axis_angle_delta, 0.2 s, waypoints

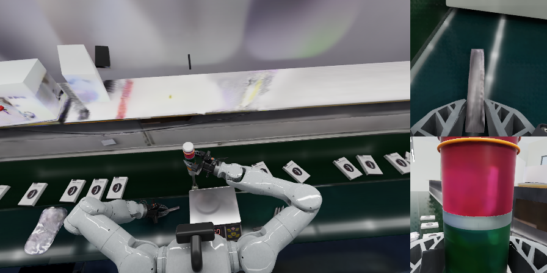R 449 34 408, 47 88 2, 88 -47 2, 51. L 312 217 16, 17 -69 -71, -97 -24 0, 16. Camera -74 -43 1198, 64 -2 -77, -7 -100 -3

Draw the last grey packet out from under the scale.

right position: 0.0 0.0 0.0; gripper: 0.9
left position: -0.2 0.2 -0.1; rotation: -0.17 0.95 -0.25 0.2; gripper: 0.0
